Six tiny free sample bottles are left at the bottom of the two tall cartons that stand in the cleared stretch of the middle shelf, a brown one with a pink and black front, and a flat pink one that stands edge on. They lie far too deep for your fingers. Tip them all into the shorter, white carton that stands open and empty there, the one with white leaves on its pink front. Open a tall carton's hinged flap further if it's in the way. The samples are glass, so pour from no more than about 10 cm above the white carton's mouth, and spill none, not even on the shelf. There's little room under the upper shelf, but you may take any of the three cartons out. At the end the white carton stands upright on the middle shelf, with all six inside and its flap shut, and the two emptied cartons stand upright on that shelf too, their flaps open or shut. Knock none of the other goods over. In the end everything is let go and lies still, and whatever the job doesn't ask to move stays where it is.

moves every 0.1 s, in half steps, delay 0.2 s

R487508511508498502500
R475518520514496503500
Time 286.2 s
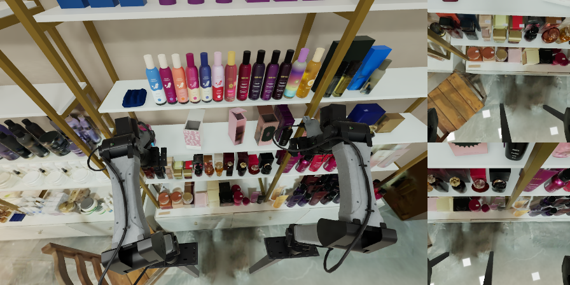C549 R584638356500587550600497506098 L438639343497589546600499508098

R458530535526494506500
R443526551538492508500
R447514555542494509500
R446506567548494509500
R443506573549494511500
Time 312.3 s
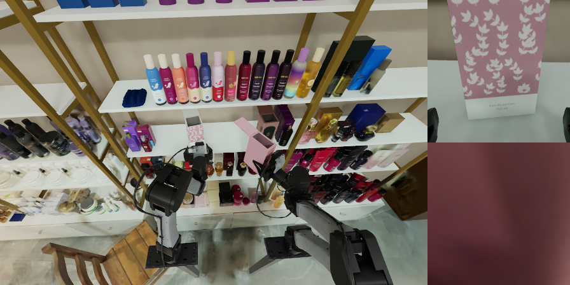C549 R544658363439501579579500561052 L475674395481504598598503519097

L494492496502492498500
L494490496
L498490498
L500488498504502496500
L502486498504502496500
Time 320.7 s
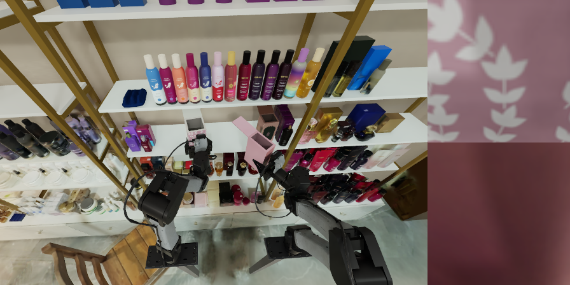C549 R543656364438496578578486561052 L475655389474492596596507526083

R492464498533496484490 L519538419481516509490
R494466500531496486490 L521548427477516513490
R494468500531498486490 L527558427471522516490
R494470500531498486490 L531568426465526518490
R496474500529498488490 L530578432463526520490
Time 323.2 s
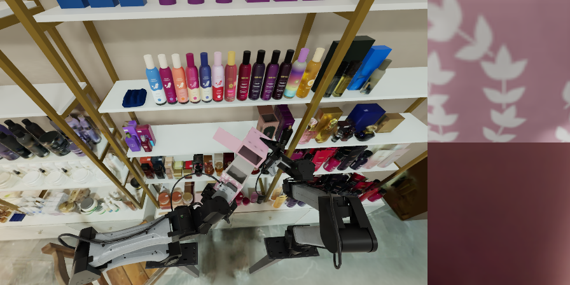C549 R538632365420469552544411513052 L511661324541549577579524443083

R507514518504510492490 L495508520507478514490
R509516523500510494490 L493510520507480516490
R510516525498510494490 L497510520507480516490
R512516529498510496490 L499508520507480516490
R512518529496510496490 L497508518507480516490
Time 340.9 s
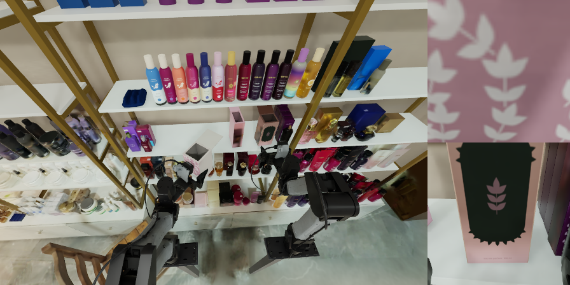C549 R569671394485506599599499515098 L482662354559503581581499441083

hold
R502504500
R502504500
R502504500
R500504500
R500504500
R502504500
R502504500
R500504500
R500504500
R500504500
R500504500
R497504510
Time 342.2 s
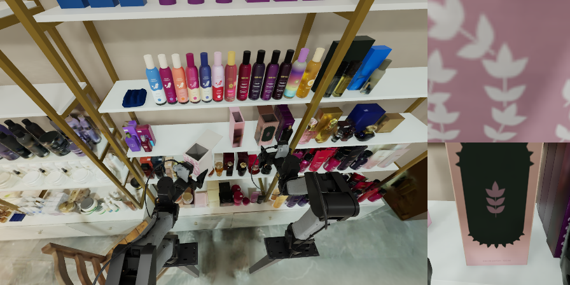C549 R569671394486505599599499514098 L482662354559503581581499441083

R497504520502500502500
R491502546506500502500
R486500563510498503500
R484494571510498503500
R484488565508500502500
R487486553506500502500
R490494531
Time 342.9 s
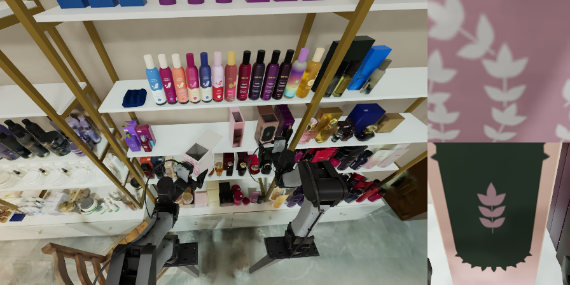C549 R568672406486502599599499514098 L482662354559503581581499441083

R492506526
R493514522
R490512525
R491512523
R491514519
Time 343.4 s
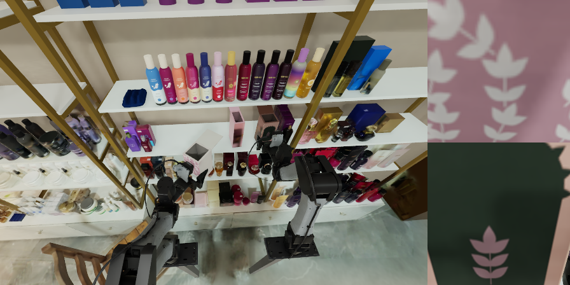C549 R567669413486499599599498514098 L482662354559503581581499441083

R493516518494498502500
R493518518494498502500
R491518517494498502500
R491518511494498502500
R492516505
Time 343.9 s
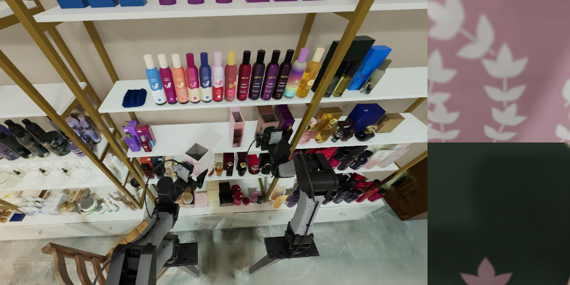C549 R566669417486498599599498514098 L482662354559503581581499441083

R494516502
R494516502
R494514502
R494514502
R494512500
R496508500
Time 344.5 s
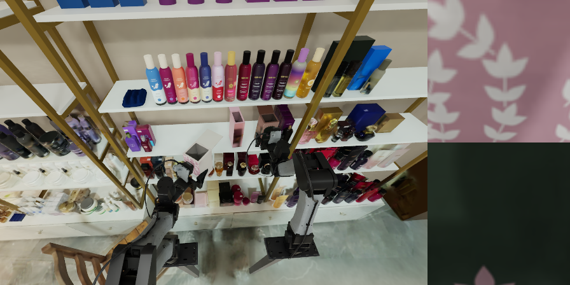C549 R566670417486500599599499514098 L482662354559503581581499441083

R498504500
hold
hold
hold
hold
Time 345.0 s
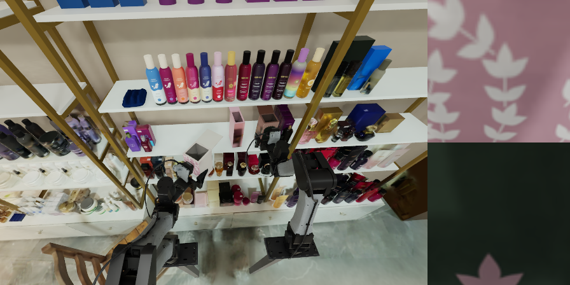C549 R565671417485501599599500515098 L482662354559503581581499441083

hold
R500498500500500500466
R500498500500500500466
R500498500500500500481
R500498500500500500487
R500498500500500500487
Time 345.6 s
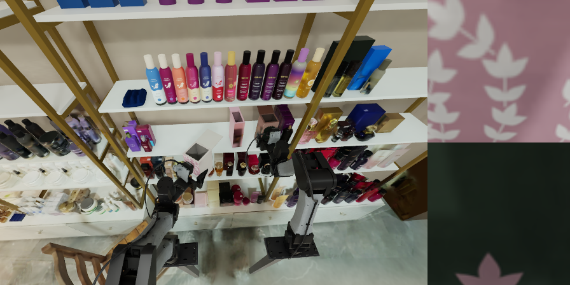C549 R565671417485501599599500515077 L482662354559503581581499441083

R500498500500500500487
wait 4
R500468500508500500490 L502500498500500502490
R500438500514500501490 L504502494498500504490
R500432500516500503490 L504502494
R500402500522500503490 L508506493496498506490
R500372498528500504490 L511512491491496509490
R500360498532500504490 L508516493491494509490
R500352494534500504490 L509516491489494511490
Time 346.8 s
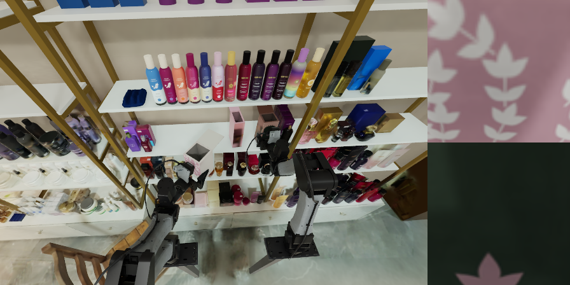C549 R565671418485505599599500515077 L484660353559503580580501441083

R500354494538500504490 L502518498491492509490
R500356496542500503490 L498516502492494507490
R500356498544500503490 L496512506494496506490
R500356498546500503490 L494508506496496504490
R500356498546500503490 L498502506
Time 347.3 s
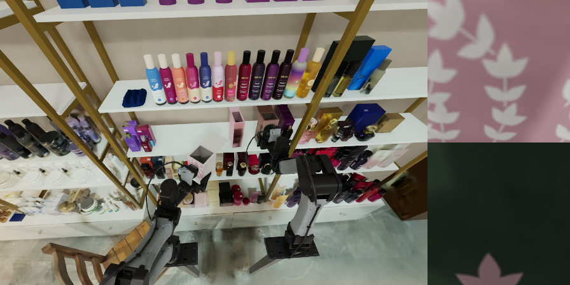C549 R565671417485510598599501514077 L485662351558508581581502442083

R500346496546500503490 L504500498498496506490
R500348496546500503490 L504498498498498506490
R501360476542496503490 L511496491496498508490
R503388454534494502490 L513494489497496510490
R509416426526490502490 L517492487497496510490
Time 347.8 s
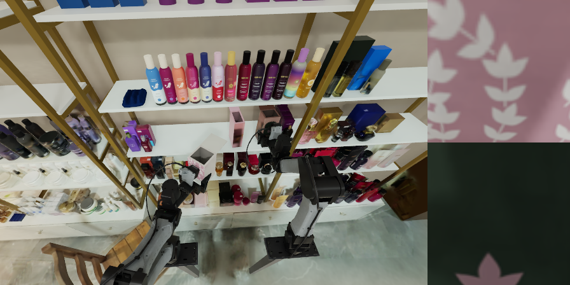C549 R565662417485505599599501515077 L486664350556512582582503443083

R508444406520486501490 L515490489497494510490
R511458415518488499490 L506490494497492510490
R507464416518484499490 L504492496497492510490
R501464414520480497490 L506492494497492510490
R498460428520480497490 L506488494498492508490
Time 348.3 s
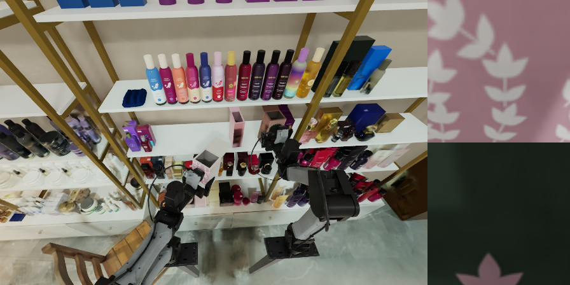C549 R566658403480504598598502520077 L489665346554518582583507444083

R490456427522476495490 L508486493498492508490
R483456425525468492490 L509484491499492510490
R471462418525460488490 L511484491499490510490
R463468420527454484490 L511484489499490512490
R453468425527448482490 L509484489497490512490
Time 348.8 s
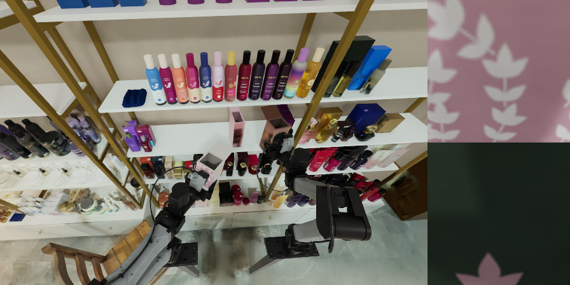C549 R566658390468504595595502532077 L492667343552524582583510445083

R449474425527444480490 L507484490497488512490
R448472429531444478490 L505484490499486510490
R448472431532446476490 L507484490499486510490
R450474437536452476490 L505486490497486510490
R454472441538458474490 L504484492497484510490
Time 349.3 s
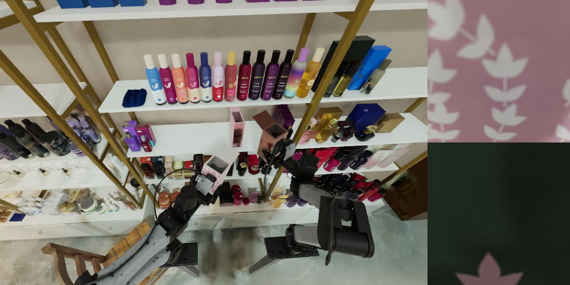C549 R558656377440501580580493560077 L497668338548532582582518445083

R461470451542466475490 L504484494498482508490
R464468460546472475490 L504490494495482510490
R468460472552480475490 L502494494495482510490
R471452482556484477490 L500494494493482510490
R472444494561490478490 L500494494495480510490
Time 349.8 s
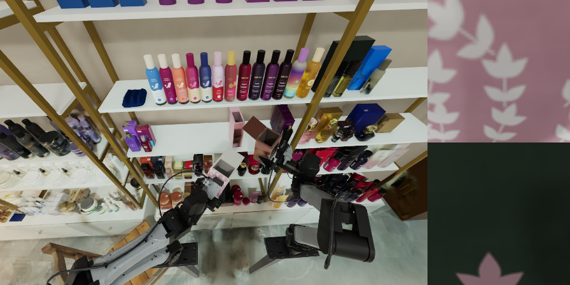C549 R551653370425497566564474572077 L501667334543537582581523447083

R476438505565496480490 L500494494495480512490
R479434515567500480490 L500496492495480512490
R483432519569504482490 L498498492495480512490
R487430523569508484490 L497498492495478512490
R488432525569512486490 L494500494495478514490
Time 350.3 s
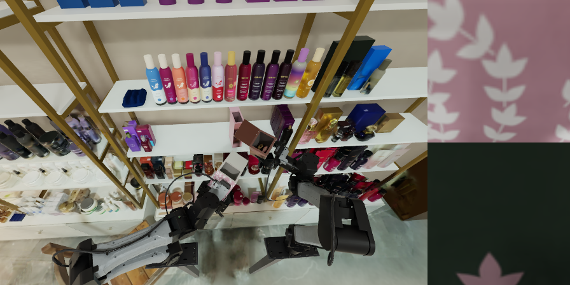C549 R544645369419488557553446565077 L505667330539542582581527448083

R493436524567514486490 L496498496495478514490
R495440522567518486490 L494498496497478514490
R499448514565520486490 L498492500499480514490
R502456508563522484490 L500488502499480514490
R508468502557524483490 L502482508501480512490
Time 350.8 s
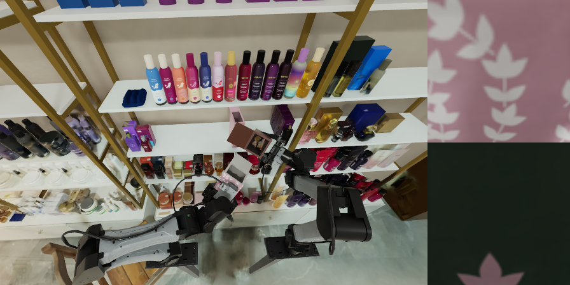C549 R540635371416477549545421541077 L510666326535548581581529448083

R512474501549524485490 L499480510503482510490
R514478499543524489490 L495482512505482510490
R514478497537522492490 L489486511505484510490
R514482495532522494490 L489488511505484510490
R514488495526520496490 L487488511505484510490
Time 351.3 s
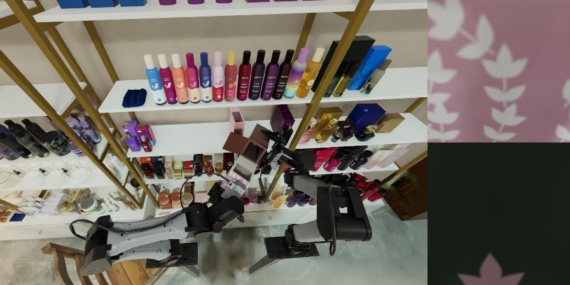C549 R539632369415475547536408516077 L515663326533549581581529449083

R514494497524520495490 L489488511505484510490
R514496497522520497490 L489488511505486512490
R514500501516518499490 L485492511505486512490
R514500505512518501490 L481496511505486512490
R514500507508516504490 L477500511505486512490
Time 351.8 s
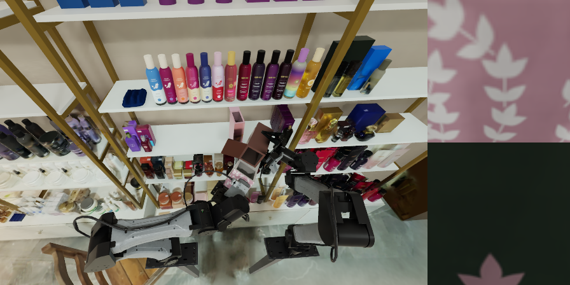C549 R539630367415474546531405502077 L517660326533549581582529450083

R515502509504514506490 L475500510505486512490
R515504511502514506490 L477500511507486510490
R515502511500514506490 L477500511507486510490
R513500511502514506490 L479498511505486508490
R513496511502512506490 L481498509505490508490
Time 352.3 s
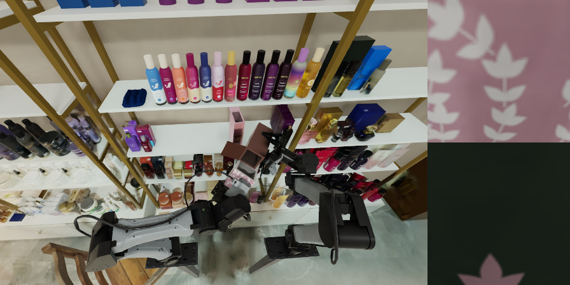C549 R539630366416473547529404499077 L517661327530549581582530451083

R509494509502508506490 L486496505504492504490
R506492504502506504490 L490498503504496502490
R502496502 L496500502
hold
hold
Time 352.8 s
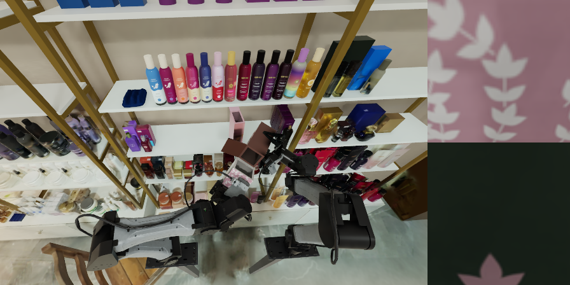C549 R541630368420471552532405496077 L515660328525548584583534456083

hold
hold
R496494496506500494490 L502500500
R494486494513500491490
R497470486527504484490 L502498500
R499458480537506478490 L504496500
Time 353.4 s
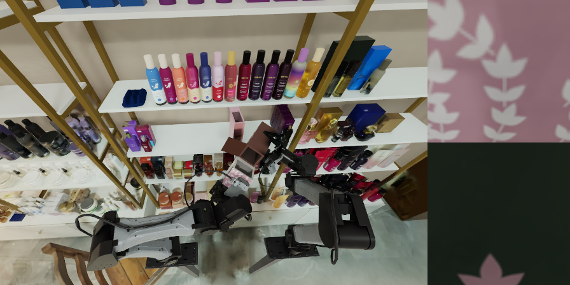C549 R541629368420470552531405494077 L514660328525548584583534456083

R497448476544506475490 L504496500
R494444474548506473490 L504496500
R492446473548506471490 L504496500
R490452473548506473490 L504496500
R490460473544506473490 L504496500
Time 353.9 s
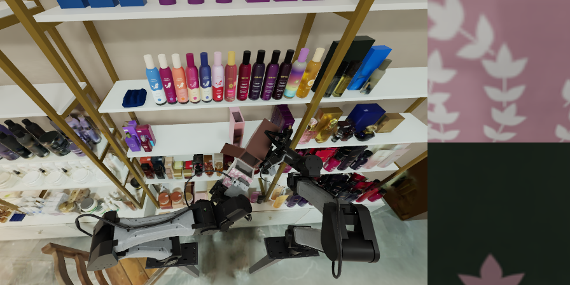C549 R541621363419467548519407469077 L514660328525548584583534456083

R488464475542506475490 L504496500
R490468475540506476490
R490468475537506478490
R488470475535504478490
R486470475535504480490
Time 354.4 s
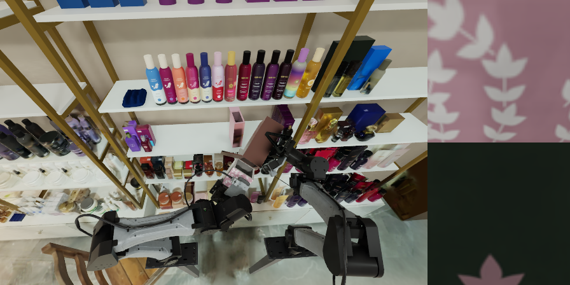C549 R540614357417465544505417444077 L515659328525548584583534456083

R486472473535504480490
R486474473533506480490
R486478473533506482490
R484480473533506482490
R483488485523504485490
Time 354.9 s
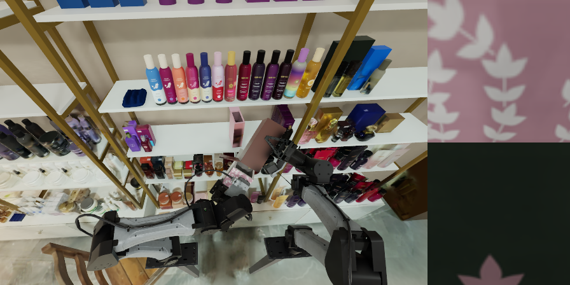C549 R539609350416464540495432427077 L515659328525548584583534456083

R482498497515504489490
R488502507504502492490
R493504514
R503504518492502498490
R509502521490500499490
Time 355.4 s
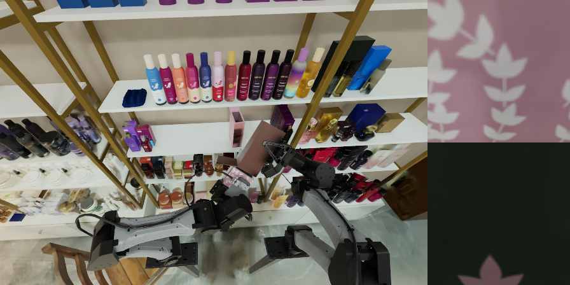C549 R536607346414463536491443419077 L515660328525548584583535456083

R512508535476496505490
R513516547461492510490
R511524555451488515490
R511526555447486517490
R509524547449486519490 L496500502
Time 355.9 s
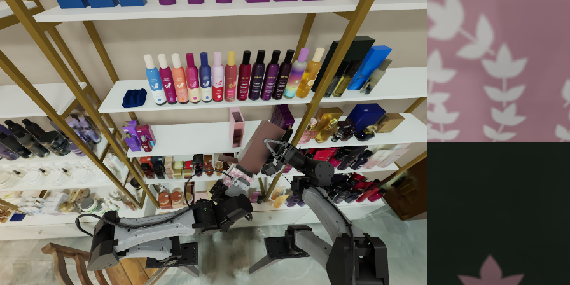C549 R538610351415465540494432427077 L515660328525548584583535456083

R507526543449486521490 L494500504
R504528538448486523490 L480500507502500496490
R502534536446488523490 L467502510504498492490
R502540534442488524490 L445502519507496488490
R500548534440490526490 L430508524509496487490
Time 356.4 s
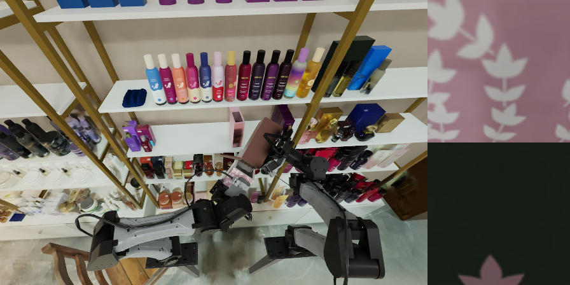C549 R539615357416466543508414449077 L514659328526547584583533455083

R500554534438490526490 L428512526511498487490
R500558532436490526490 L432510524511500487490
R500556528438490526490 L443508522511504485490
R500556526436490528490 L448504523513506485490
R498558526436490528490 L451504521513508483490
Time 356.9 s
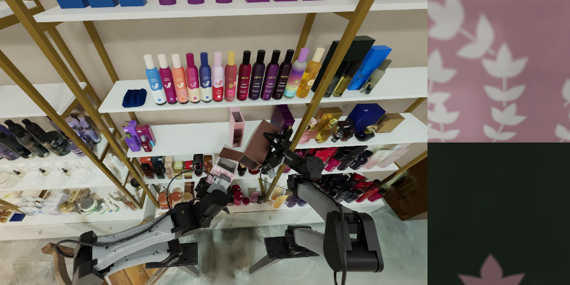C549 R539622360418468547522406474077 L499660333524541588588529462083

R498558526436490528490 L455502521513508483490
R496558526436490526490 L461500520513512481490
R497558524436488526490 L465498520515514479490
R497560524436488526490 L469496520517516479490
R497564522436488526490 L473492520519520479490
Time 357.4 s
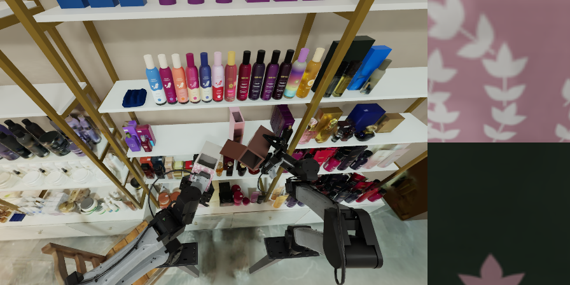C549 R539629362420471553537407505077 L482662338520535591593524471083

R495564520436486526490 L477486521521522477490
R495564518436486526490 L481478521523524477490
R493550514451488519490 L507472512523528481490
R493546510455488517490 L515466511527532484490
R492542507459488517490 L517462511529532486490
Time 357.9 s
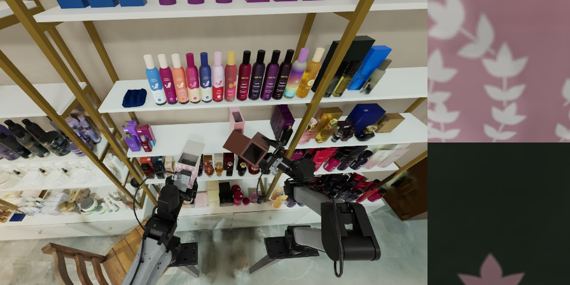C549 R539638365422476557550421535077 L466666343515532594597515480083

R492544507459488515490 L507464512529528486490
R492540505467488512490 L511464511527524490490
R492532503473490510490 L519464509527526492490
R490530501475490508490 L524464507524526493490
R490528499478490507490 L518468505524524493490
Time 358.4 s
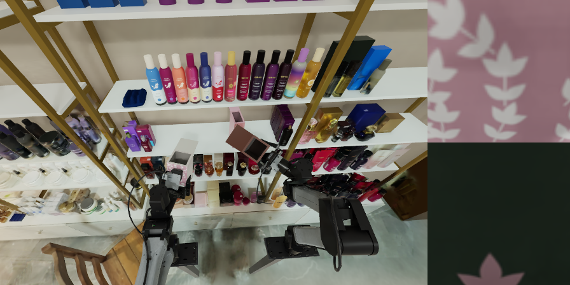C549 R539643366422479560556435551077 L461666346519526595597508478083

R490526499480488507490 L512470505524520495490
R490528499480488505490 L514472505522520495490
R490530499480488505490 L514472505522522495490
R490528497482488505490 L514472503522522495490
R490526497484490503490 L518472501520520495490
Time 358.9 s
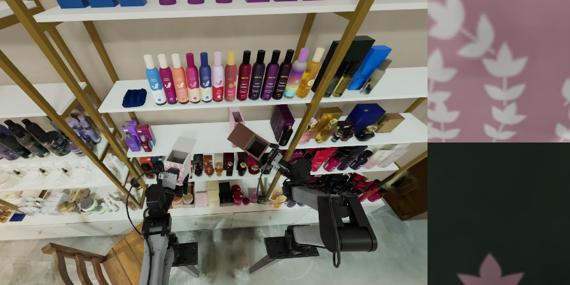C549 R539645367423481560559443557077 L458665348521522595597506477083

R490522495488490501490 L526474498520520497490
R490516493492490500490 L530474496518522499490
R490516495494490500490 L528476496518520499490
R490516495494490500490 L528480496516520499490
R490514493496490498490 L526480496516518501490
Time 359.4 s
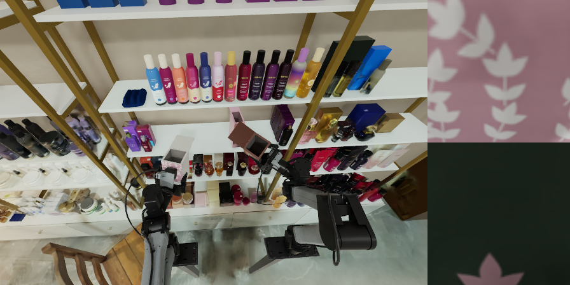C549 R539646367423482561560447560077 L457664348522520596597505477083

R491506491498492498490 L522480497514516501490
R493500492502494498490 L518478497512514501490
R496500494 L512478499510510501490
R496500496 L508486498508506500490
L504494500
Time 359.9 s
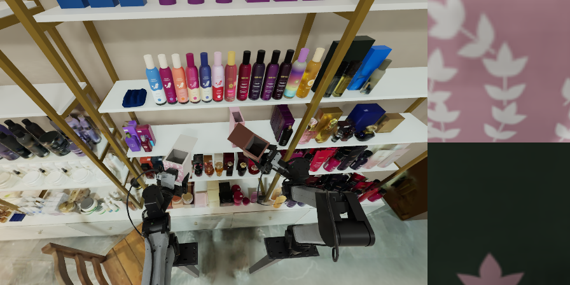C549 R538648367421484558557449564077 L460662348529514595595506470083

hold
L498506500
L498508500
L498508500
L498506500
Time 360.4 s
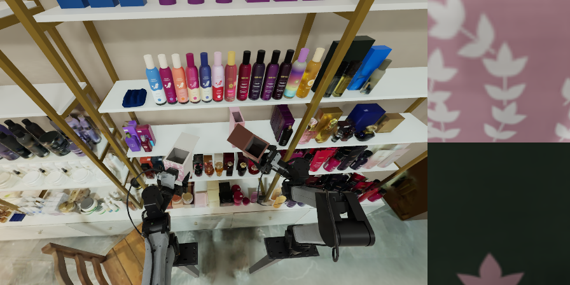C549 R538648366420483558557448564077 L461661348531512595595507469083

L498506500
L498504500
R496506500492500502490 L475506508500498496490
R492510498484500503490 L453506515502496492490
R482520495468500504490 L430502524509496487490
R478526493456502505490 L426494527515500485490
R484520495462504506490 L457480517521508489490
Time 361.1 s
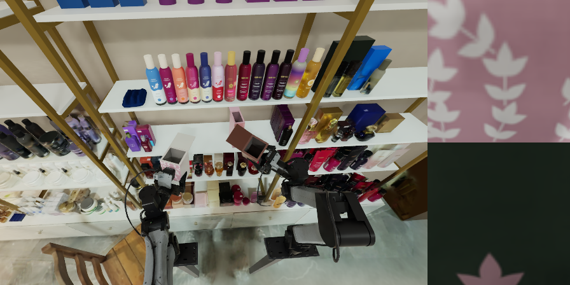C549 R536650366419486557556451567077 L453664350525513596597502474083

R478526503459510508490 L490460507524512497490
R469532512455514509490 L514448499526516506490
R449528521459524513490 L520456497522516507490
R438516528465534514490 L516476497512512505490
R435500540477544517490 L510490499506506502490
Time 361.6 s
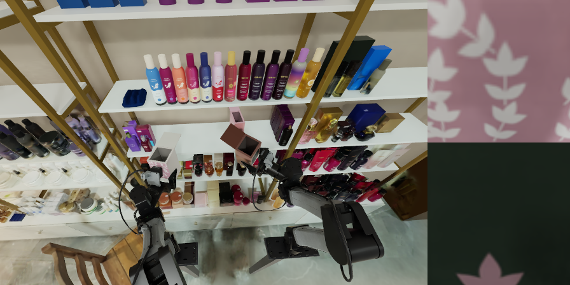C549 R527655364421497561559471576077 L446663353526505597597497475083

R441490554485552517490 L506496498
R460476562495550516490
R464456566503554518490
R458440564509554521490
R458430558513548523490
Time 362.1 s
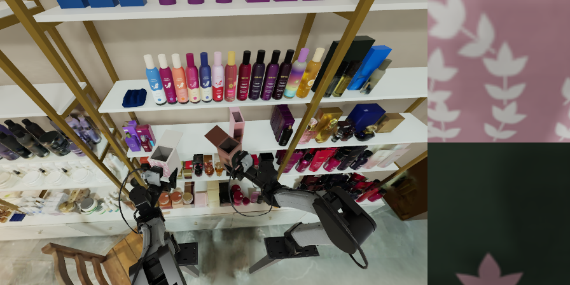C549 R512665368435509575574485566077 L446661353528502596596499472083

R451428553512546525490
R451426555512550529490
R457426551514546529490
R455430553512544529490
R458436560510546527490
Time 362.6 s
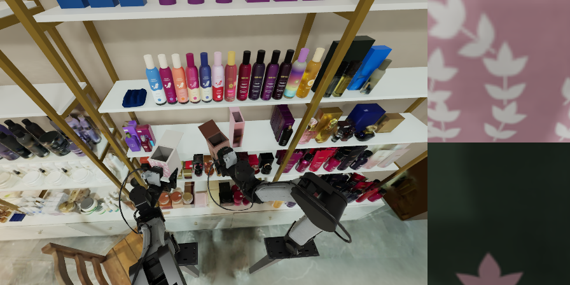C549 R499665376456509589588487545077 L447661353528503596596499472083

R471438554510538525490
R472446560509534523490
R478458567505532518490
R482464559505526514490
R488470565505520512490
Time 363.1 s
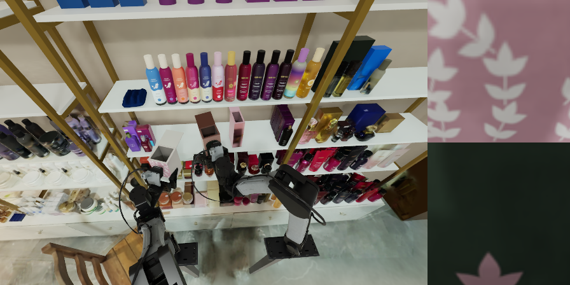C549 R491661387476504597597494524077 L447661353528503596596499472083

R495474574503518510490
R494470570503516510490
R499474580503514508490
R503478582504514506490
R499488580504512506490
